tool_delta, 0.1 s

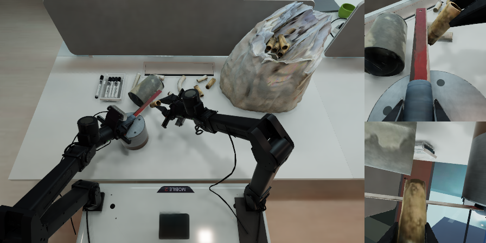R -86 729 509, -81 37 46, -44 16 -89, 23. L -204 747 438, 54 42 73, 79 4 -61, 26. Camera 879, 1 86 51, 100 -1 0

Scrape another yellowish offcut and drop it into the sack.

R489499490500498499477 L490508501496496498474
